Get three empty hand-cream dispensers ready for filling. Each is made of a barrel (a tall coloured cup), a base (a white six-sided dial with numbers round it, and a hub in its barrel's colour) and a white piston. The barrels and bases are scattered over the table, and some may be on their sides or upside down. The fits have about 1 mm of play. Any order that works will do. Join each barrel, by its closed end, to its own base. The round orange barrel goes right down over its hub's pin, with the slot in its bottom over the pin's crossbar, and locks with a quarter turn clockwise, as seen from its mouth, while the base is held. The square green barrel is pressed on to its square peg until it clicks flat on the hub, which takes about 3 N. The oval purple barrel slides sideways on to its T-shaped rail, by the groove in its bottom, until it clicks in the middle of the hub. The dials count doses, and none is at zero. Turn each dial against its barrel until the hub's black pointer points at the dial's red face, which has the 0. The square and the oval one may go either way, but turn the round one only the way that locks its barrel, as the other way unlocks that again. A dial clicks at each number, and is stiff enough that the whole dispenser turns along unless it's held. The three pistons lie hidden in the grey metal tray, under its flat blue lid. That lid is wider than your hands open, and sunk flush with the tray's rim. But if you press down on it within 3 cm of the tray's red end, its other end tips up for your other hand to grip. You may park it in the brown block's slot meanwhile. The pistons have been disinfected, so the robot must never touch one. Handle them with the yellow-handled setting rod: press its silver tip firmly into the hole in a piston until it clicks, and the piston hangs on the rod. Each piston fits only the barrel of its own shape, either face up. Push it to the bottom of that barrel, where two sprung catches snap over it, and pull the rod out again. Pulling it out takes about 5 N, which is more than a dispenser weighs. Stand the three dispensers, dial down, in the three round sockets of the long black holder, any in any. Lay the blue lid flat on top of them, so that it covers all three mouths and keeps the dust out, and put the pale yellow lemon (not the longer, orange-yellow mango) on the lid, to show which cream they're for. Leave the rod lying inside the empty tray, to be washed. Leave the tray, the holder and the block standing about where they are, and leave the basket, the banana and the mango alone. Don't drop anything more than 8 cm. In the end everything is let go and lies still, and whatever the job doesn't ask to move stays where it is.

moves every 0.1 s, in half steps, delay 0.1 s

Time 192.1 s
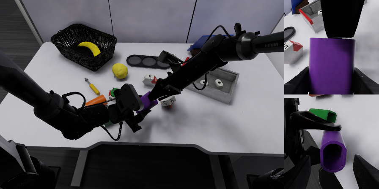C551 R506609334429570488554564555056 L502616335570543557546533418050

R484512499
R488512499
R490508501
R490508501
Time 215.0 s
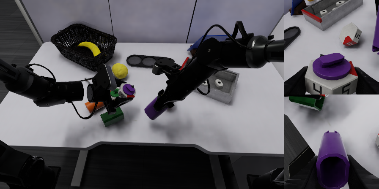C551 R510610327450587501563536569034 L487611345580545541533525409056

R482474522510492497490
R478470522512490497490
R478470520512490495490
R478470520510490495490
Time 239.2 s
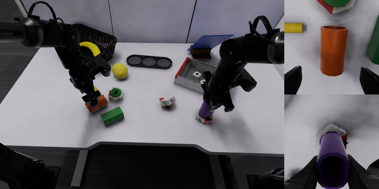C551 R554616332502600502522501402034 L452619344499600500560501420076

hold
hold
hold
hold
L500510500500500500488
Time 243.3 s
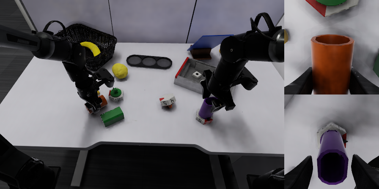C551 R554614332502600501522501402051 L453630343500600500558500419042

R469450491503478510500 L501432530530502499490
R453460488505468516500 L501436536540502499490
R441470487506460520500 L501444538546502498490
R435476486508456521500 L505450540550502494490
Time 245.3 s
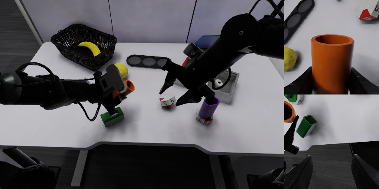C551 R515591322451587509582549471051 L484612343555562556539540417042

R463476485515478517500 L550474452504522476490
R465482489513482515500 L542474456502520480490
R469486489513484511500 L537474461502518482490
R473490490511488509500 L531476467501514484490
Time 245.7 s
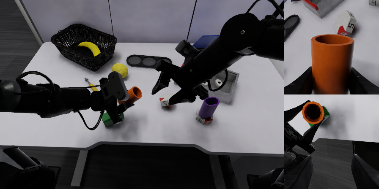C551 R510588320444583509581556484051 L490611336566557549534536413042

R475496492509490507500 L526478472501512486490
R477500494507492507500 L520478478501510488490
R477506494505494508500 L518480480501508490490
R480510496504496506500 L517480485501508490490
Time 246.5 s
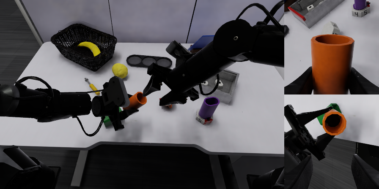C551 R504588319440580510579561493051 L493610331572554544530533410042

R496510498 L508484499504502496490
R496508496 L506486501
R498508496 L504490502
R498508496 L504492502
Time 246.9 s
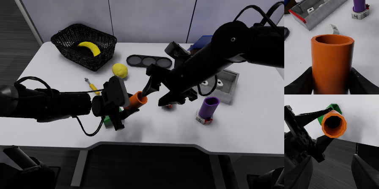C551 R504589319440579510579561493051 L493609330573553544530533411042

R498506498 L502494502
R498504498 L502496502
L502498502
hold
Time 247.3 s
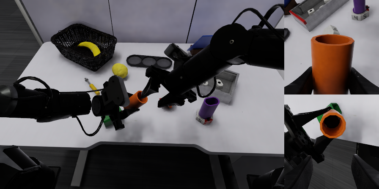C551 R503590319440579510579561493051 L493608330573552544530533411042

hold
hold
hold
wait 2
R500502502502496500512
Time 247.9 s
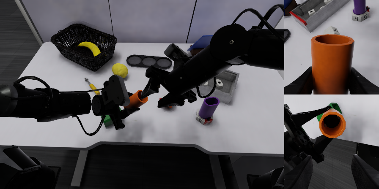C551 R503590319440579510579561493051 L494608331573552544530534411042

R501502506506492499512
R499504510514482497506
R497506512520476496500
R493506517524470496500
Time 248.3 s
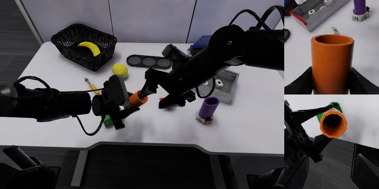C551 R503591319440580509580560503062 L494608331573552544530534411042

R494504521528466498500
R492500523530466497500
R490496525530466499500
R490496527530466499500
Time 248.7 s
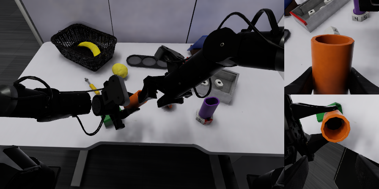C551 R502594320441580507579556525062 L494608331573552544530534411042

R492498527530466499500
R492498527530466497500
R490496527530466497500
R490496527532466499500
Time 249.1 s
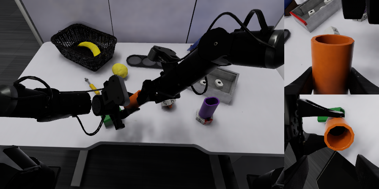C551 R501595323440580507571549551062 L494608331573552544530534411042

R492498527532466499500
R492498529532466497500
R492498529530466497500
R488500525528470500500
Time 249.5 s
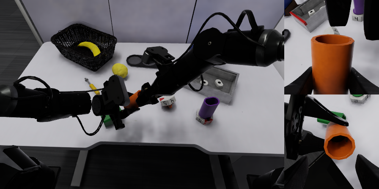C551 R499597325440580507559538571062 L494608331573552544530534411042

R486504523526472500500
R484508519518482500500
R481506518510490501500
R481504514506496501500
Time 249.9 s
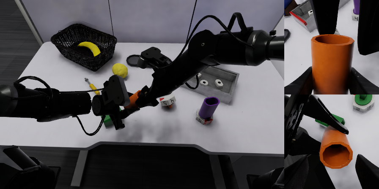C551 R498600327441580507550530581062 L494608331573552544530534411042

R483502512504498504500
R485498509
R485500509
R485502507
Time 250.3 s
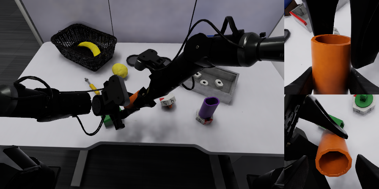C551 R496602328440580507549529582062 L494608331573552544530534411042

R485500507
R489494507
R493490507
R493488507
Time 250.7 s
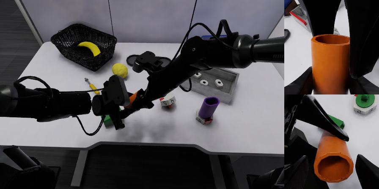C551 R495603328440580507549529582062 L494608331573552544530534411042

R493488507
R493488507
R494492504
R496494502
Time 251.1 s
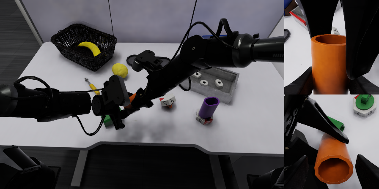C551 R495602329440579508548529583062 L494608331573552544530534411042

hold
hold
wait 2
R500500500500500500460
R500500500500500500460
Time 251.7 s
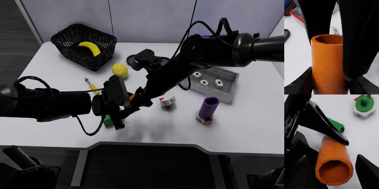C551 R494602329439579508548529583048 L494608331573552544530534411042

R502500500500500500460
R500500498500500500460
R500500498500500500460
R500500498500500500460
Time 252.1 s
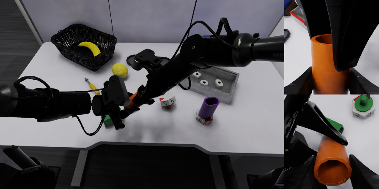C551 R495602329440579508549529583042 L494608331573552544530534411042

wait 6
L500500500500500500519
L500500500500500500519
L500500500500500500515
R502500504
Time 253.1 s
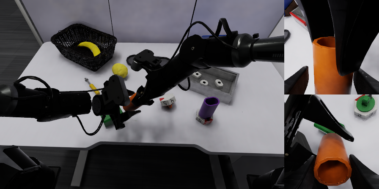C551 R494602329439579508548529583042 L494608331573552544530534411059

R504500504
R504500504
R502500504
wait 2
L494496497
L487492493
R517498511500506500490 L475482488
R530496522498512500490 L464478481498498498500
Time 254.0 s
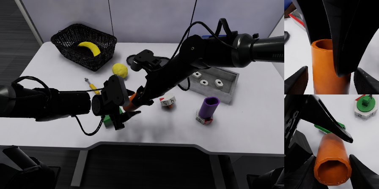C551 R494602329439579508548529583042 L493605330574551544529534411059

R553492534496520500490 L463486485498498504500
R568490540494524501490 L467496487501500510500
R572492538492524503490 L471500494503500512500
R575494532490524503490 L480502506507500515500
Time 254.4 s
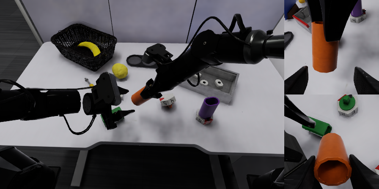C551 R504600336440579515559530575042 L489603327574552543527536411059

R578494525490526503490 L489502517512502517500
R580492523490526503490 L494500529516502519500
R555494513492516503490 L498500520511502515500
R553486510494518504490 L504506522512504519500
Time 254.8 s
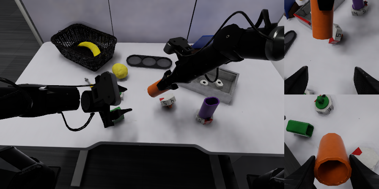C551 R515599341442578521568533565042 L488602330571554545523543413059

R561478507495520506490 L508512527514506523500
R569472508495524508490 L511512533516506525500
R566460502497524512490 L511512533518506527500
R560448495501522514490 L513512531518506527500
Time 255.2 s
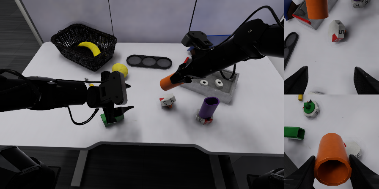C551 R526595344442577528575536556042 L490604334566559546512552416059

R557440491503520516490 L513512531518506527500
R555438485505520516490 L515512531519506529500
R552438479505520516490 L517512531519506529500
R546442478505518516490 L515510529518506527500
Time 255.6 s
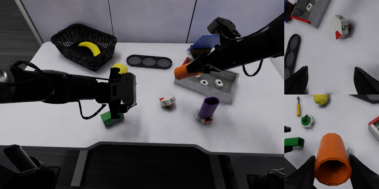C551 R537583344441569542579540546042 L494605338560563549497563422059

R536452479505514514490 L518512527521508530500
R528462480505510512490 L524514526523510534500
R515478483501504508490 L528514526523512538500
R505492488 L530514524526514540500
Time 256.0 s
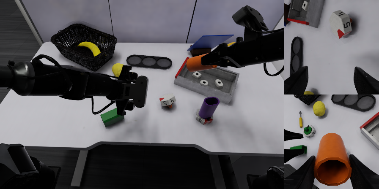C551 R543576342441564549581543541042 L498607342553567552483569429059

R499500492 L530514518526516542500
R497502494 L529516512524514542500
R497502494 L529516508524514542500
R497502494 L528514504522514542500
